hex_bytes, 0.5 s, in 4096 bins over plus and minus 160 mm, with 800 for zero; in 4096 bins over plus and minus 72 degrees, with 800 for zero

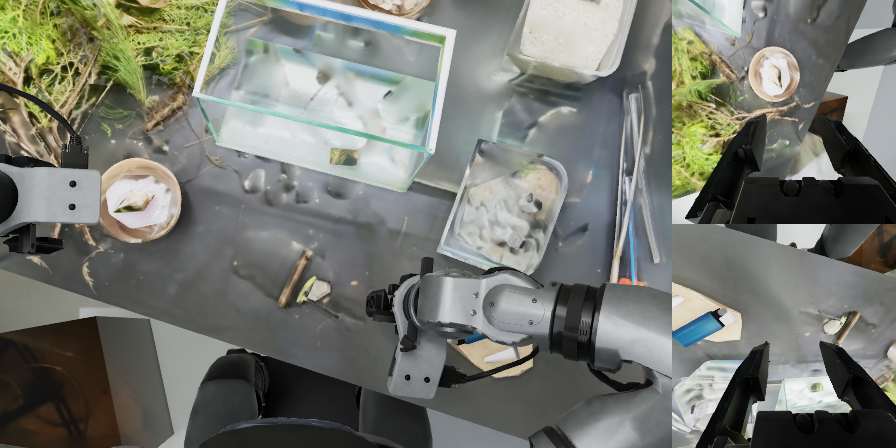R 105 772 21, -15 99 0, -98 -15 12, 54. L -245 691 113, 23 97 4, 1 4 -100, 55. Camera 850, 5 99 15, 100 -5 0

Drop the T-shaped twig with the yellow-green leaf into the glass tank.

855A778E38327AF34B4F58008008008008008004EF
